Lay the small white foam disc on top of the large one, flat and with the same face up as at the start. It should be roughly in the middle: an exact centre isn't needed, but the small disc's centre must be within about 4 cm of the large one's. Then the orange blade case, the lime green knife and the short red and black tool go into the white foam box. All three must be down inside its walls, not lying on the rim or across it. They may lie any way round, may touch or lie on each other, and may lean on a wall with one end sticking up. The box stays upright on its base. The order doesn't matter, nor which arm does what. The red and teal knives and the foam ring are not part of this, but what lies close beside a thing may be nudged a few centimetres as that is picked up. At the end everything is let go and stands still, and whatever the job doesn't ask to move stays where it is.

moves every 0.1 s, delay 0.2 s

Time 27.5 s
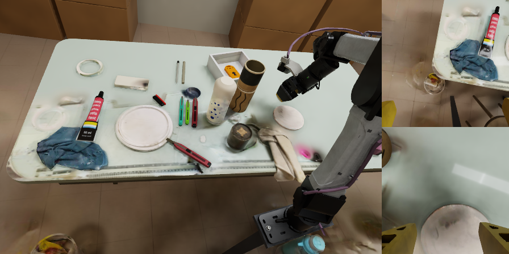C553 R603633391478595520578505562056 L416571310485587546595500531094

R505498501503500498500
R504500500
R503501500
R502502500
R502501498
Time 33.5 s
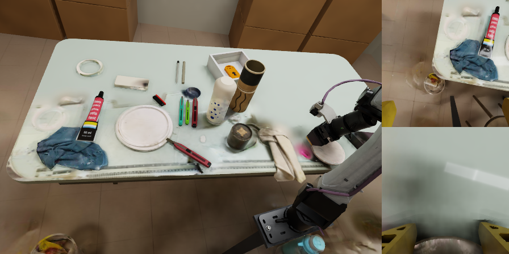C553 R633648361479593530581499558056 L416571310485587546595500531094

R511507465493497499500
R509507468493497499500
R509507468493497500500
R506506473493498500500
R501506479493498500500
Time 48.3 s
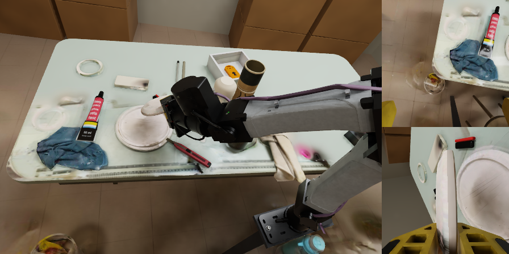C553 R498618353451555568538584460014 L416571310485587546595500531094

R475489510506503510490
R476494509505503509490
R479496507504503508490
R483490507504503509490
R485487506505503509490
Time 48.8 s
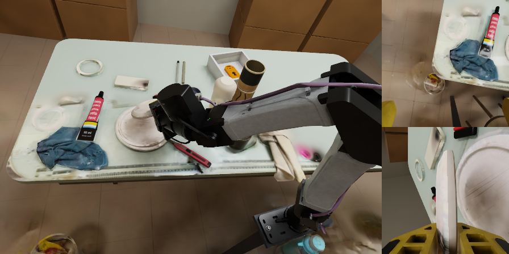C553 R491625355451553569537584461014 L416571310485587546595500531094

R486486507505503509490
R488490506505503508490
R490494505504503507490
R491496504504503506490
R492498504503502506490
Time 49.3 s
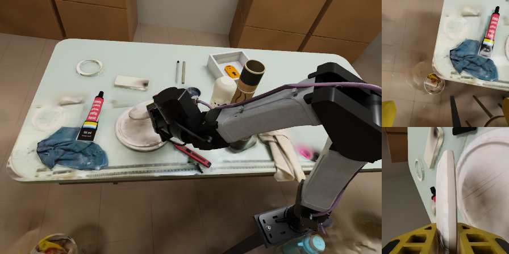C553 R489626356450551570534586461014 L416571310485587546595500531094

R493497503503502505490
R494495503503502505490
R495494502503502505490
R495494502503502505490
R496495502502502504490
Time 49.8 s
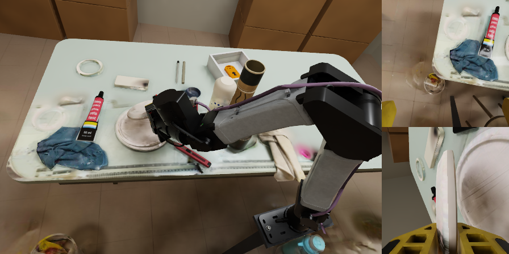C553 R489627356449550570533587462014 L416571310485587546595500531094

R496495502502502504490
R496495502502502504490
R496495502502502504490
R496495502502502504490
R496495502502502504490
R496496502502502503490
R497497501502502502490
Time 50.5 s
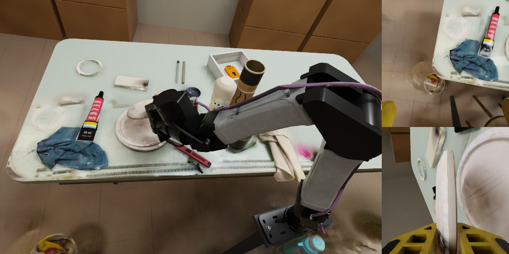C553 R488627356448548571531587463014 L416571310485587546595500531094

R498498501
R499497501
R499497501
R499498501
R499498501
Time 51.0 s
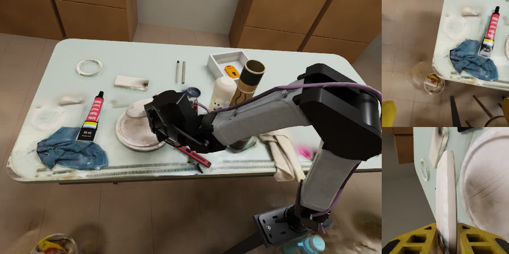C553 R488626356449547572529588463014 L416571310485587546595500531094

R499498501
R499498501
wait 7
R499505500
R499510500
R499517499
R501520499
R502521499
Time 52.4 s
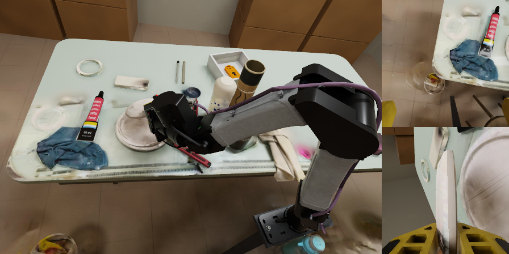C553 R487628357449546573529589464014 L416571310485587546595500531094

R503521499
R506518494500500500523
R510515489500500501523
R514513484499500500518
R516511482
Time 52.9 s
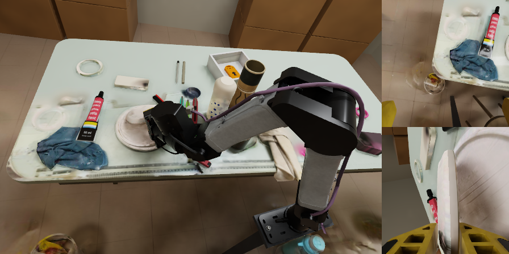C553 R488635356449546573528589464035 L416571310485587546595500531094

R516505482
R517500482
R516486482
R517476482
R512460488
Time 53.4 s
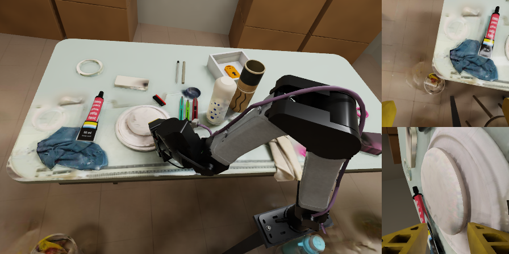C553 R493641349449548571531588463035 L416571310485587546595500531094

R510454494
R511456499
R510459501499501496500
R509470505500495491505
R510480509502490487505
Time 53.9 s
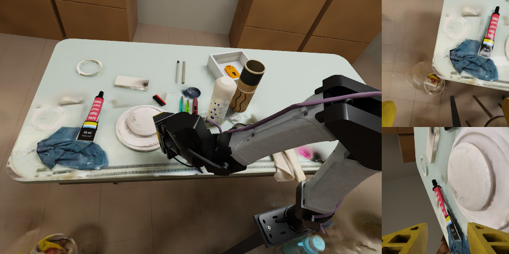C553 R495624345447544573525590465035 L416571310485587546595500531094

R510493512503484482500
R509500515504480479500
R505501514504476479500
R502498513505474480500
R501498513505473481500
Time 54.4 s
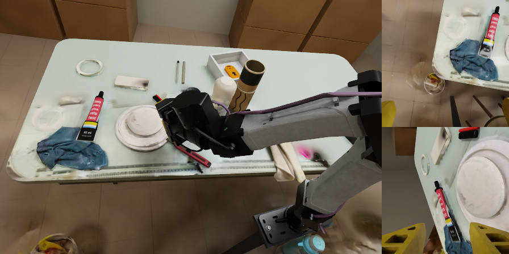C553 R498620351446550567544585472039 L416571310485587546595500531094

R501500512505472480500
R502504512504472480500
R502509511504472479500
R504513511503472478500
R505513510503472478500
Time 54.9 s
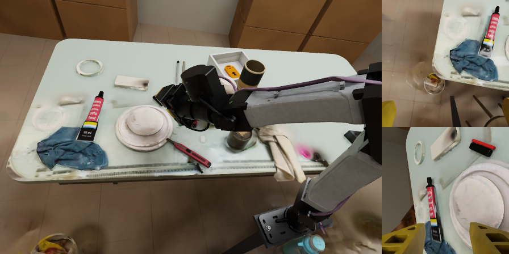C553 R498618360441557556565575492039 L416571310485587546595500531094

R505511511503472479500
R506510511503472479500
R507510510503472479500
R508511510503473479500
R509511509502473479500
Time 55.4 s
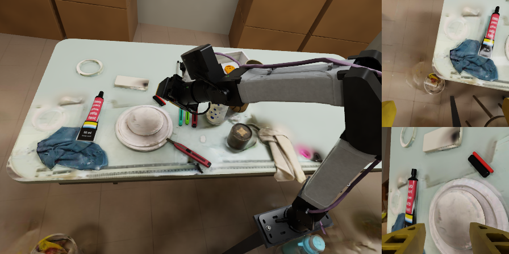C553 R499620367441567545579560514039 L416571310485587546595500531094

R510511509502473480500
R511511509502473480500
R512511509501474480500
R512511509501474480500
R512511508501474480500
